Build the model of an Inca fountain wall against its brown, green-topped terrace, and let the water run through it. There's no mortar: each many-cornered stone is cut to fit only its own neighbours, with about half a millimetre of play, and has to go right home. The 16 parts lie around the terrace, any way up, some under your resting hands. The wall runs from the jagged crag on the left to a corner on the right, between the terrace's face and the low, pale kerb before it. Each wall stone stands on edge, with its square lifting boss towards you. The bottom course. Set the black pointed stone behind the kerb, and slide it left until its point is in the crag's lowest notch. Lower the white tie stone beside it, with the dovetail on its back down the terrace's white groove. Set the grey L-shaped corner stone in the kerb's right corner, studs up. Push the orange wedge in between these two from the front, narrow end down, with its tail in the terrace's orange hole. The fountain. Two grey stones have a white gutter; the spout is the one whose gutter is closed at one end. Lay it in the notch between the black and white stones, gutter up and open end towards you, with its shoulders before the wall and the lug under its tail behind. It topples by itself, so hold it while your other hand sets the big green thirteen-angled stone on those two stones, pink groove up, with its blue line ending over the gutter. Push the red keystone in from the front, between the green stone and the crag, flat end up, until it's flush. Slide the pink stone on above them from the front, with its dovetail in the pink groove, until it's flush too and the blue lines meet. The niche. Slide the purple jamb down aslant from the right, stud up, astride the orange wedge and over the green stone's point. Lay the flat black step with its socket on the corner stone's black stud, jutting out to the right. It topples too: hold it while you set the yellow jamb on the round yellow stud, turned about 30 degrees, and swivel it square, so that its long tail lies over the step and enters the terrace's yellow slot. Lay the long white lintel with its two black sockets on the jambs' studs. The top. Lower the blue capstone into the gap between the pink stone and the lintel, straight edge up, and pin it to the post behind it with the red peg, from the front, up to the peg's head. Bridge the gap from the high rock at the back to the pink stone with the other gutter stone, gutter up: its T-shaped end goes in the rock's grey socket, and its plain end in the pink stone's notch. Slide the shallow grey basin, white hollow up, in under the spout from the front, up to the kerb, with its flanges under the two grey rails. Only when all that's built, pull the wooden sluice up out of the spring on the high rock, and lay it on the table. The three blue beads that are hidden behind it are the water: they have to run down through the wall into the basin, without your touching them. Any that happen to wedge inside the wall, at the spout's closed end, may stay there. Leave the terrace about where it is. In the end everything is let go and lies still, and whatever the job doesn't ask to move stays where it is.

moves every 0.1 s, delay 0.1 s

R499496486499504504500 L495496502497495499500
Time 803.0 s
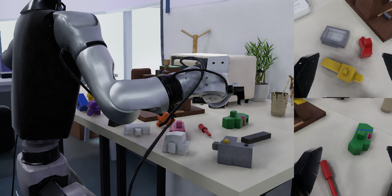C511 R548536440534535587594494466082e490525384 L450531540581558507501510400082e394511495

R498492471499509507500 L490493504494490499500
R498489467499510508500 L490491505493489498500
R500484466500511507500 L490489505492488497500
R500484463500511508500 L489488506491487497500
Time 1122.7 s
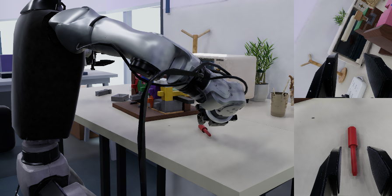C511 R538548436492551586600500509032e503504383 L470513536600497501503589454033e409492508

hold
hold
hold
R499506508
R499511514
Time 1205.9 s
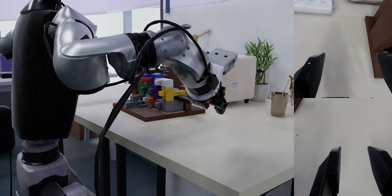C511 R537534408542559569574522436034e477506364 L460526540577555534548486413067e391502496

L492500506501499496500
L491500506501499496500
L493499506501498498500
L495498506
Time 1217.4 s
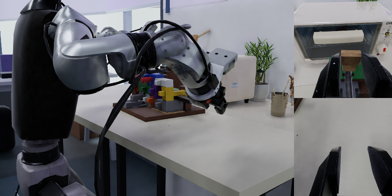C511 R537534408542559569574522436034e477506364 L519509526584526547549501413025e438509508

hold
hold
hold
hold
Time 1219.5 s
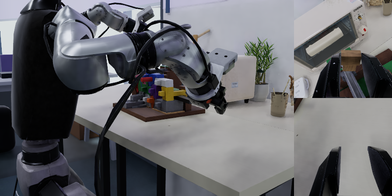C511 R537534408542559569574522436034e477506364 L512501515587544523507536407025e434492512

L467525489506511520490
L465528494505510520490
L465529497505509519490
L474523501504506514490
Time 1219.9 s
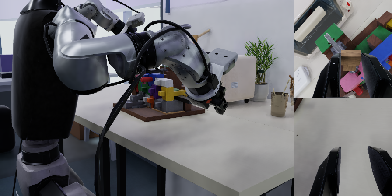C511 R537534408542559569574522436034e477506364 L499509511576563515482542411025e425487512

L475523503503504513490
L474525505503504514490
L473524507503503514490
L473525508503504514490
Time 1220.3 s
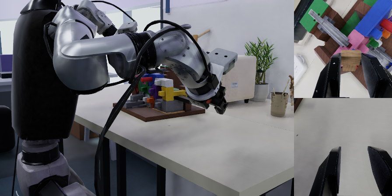C511 R537534408542559569574522436034e477506364 L490516512567573514472542414025e420484511

L471526510502504515490
L472525512502503514490
L472525513502502515490
L470527514502501516490
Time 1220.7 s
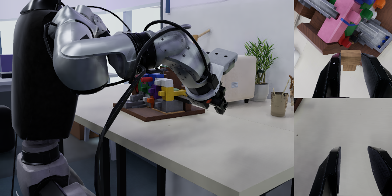C511 R537534408542559569574522436034e477506364 L481523514555583513462539416025e414482509

L471526515502501515490
L471526517501500516490
L470526519501500517490
L472524519501499516490
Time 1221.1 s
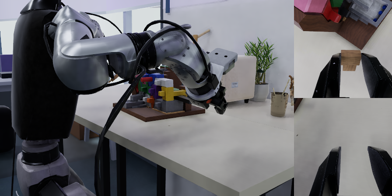C511 R537534408542559569574522436034e477506364 L470532519537592513453531417025e412482508

L471525519501498517490
L469525521501497518490
L474521518501497515490
L473521519501496517490
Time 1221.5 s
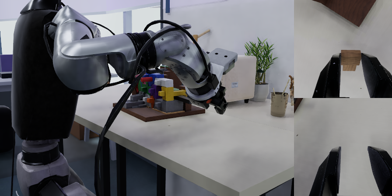C511 R537534408542559569574522436034e477506364 L463538524522596514449524417025e413483508

L472523519500495520490
L470524520499493523490
L471521520500492523490
L478514515501493517490
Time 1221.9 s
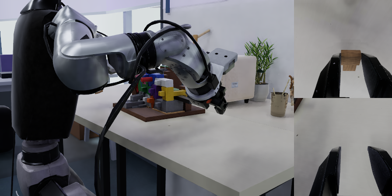C511 R537534408542559569574522436034e477506364 L456545528501599513449511415025e416487510

L481513511500492517490
L482513508499491518490
L486512507500493515490
L487511507501495509490
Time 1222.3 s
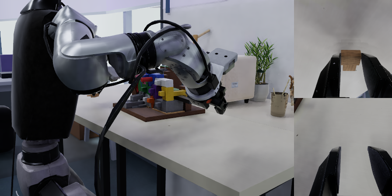C511 R537534408542559569574522436034e477506364 L452549531483598510453501412025e422490512

L491511505502497504490
L494512503
L496508502
L496508502
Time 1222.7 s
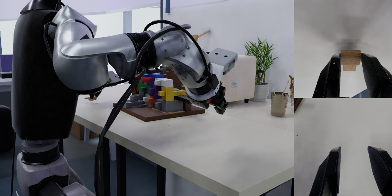C511 R537534408542559569574522436034e477506364 L450553532478597511456500410025e424493512

L497509502
L496508501
L496506501
L496506501
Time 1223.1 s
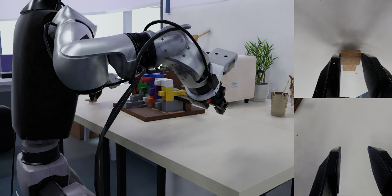C511 R537534408542559569574522436034e477506364 L450554532478597512456501410025e424493512

L496506501
L497506500
L496505500
L496504500
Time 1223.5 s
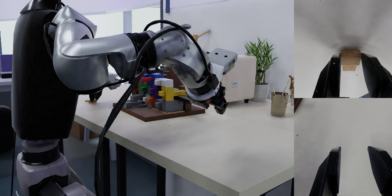C511 R537534408542559569574522436034e477506364 L450555532478597512456501410025e424494512

L496503501
L496503501
L496503500
L497502500
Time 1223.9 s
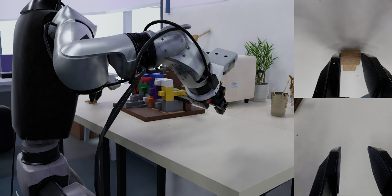C511 R537534408542559569574522436034e477506364 L450556532478597512456501410025e424494512

L498501500
L498501500
L498501499
L498501499
L498501499499500501521
L498501500499500501521
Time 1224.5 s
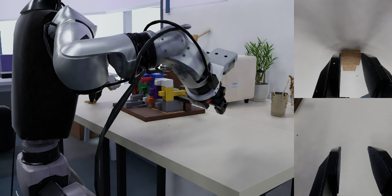C511 R537534408542559569574522436034e477506364 L450556532477597512456500410027e424494512

L500500500500500500515
L502499500
L502499500
hold
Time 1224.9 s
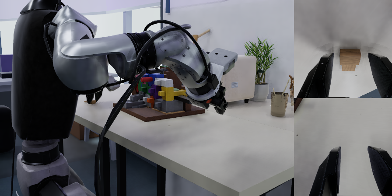C511 R537534408542559569574522436034e477506364 L449556532476596511457500410044e424494512

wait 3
L502496500
L502492500
L505477497
L506465496
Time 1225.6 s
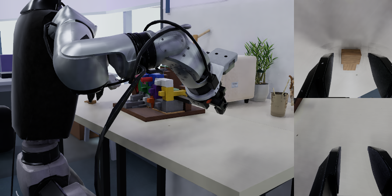C511 R537534408542559569574522436034e477506364 L450554532477597511457500410044e424493512

L507469495497501495500
L506481493494501489500
L513486486491501484500
L522484480491502481500
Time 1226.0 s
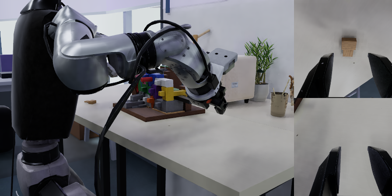C511 R537534408542559569574522436034e477506364 L452545531485598508458501409044e422488511

L528482475491502480500
L529480473490501480500
L532480471490501481500
L531480471491500482500
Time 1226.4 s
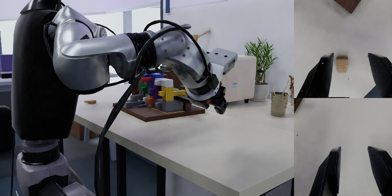C511 R537534408542559569574522436034e477506364 L462538522510599496456501410044e418486511

L522487479494500487500
L519489481494500488500
L518490483494501488500
L518489483494501488500
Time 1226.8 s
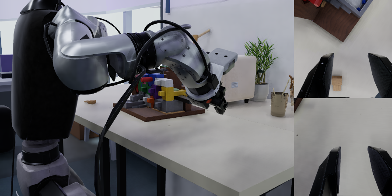C511 R537534408542559569574522436034e477506364 L469534515523597489456501410044e417486510

L512492488496501492500
L511494490496500492500
L510496491496500492500
L510495490495500491500
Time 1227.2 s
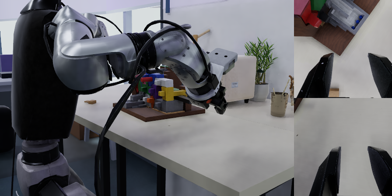C511 R537534408542559569574522436034e477506364 L473532511533593485456500410044e417486510

L510494492496501492500
L509495493497501493500
L506496495498501495500
L506499494496501492500
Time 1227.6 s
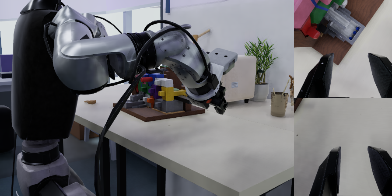C511 R537534408542559569574522436034e477506364 L476531509540589481456500410044e415486510

L506499494495500489500
L508498493494501487500
L508495494497501490500
L506495496498501494500
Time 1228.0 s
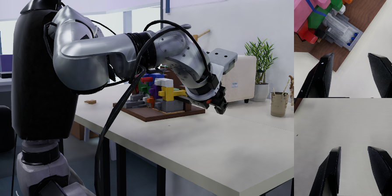C511 R537534408542559569574522436034e477506364 L477532507549584476456500410044e412486509

L503497498
L501498499
hold
hold
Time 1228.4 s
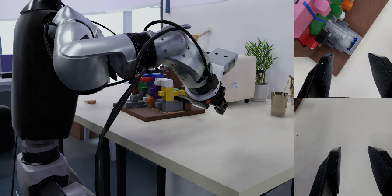C511 R537534408542559569574522436034e477506364 L478531507551582476456501410044e412486509

hold
hold
hold
hold
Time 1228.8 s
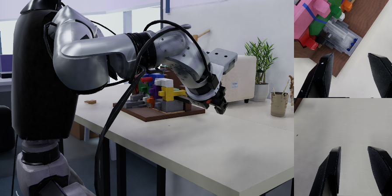C511 R537534408542559569574522436034e477506364 L478531507552582475456501410044e412486509

hold
hold
hold
hold
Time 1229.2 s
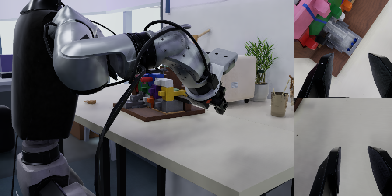C511 R537534408542559569574522436034e477506364 L478531507552582475456501410044e412486509

hold
hold
hold
hold
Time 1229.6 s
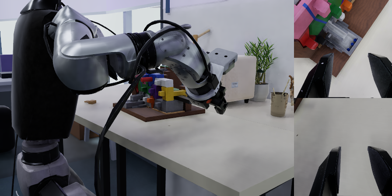C511 R537534408542559569574522436034e477506364 L478531507552582475456501410044e412486509

hold
hold
hold
hold
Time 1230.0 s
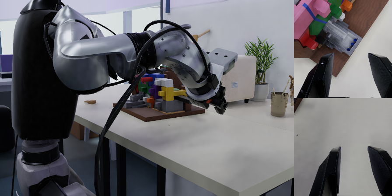C511 R537534408542559569574522436034e477506364 L478531507552582475456501410044e412486509

done
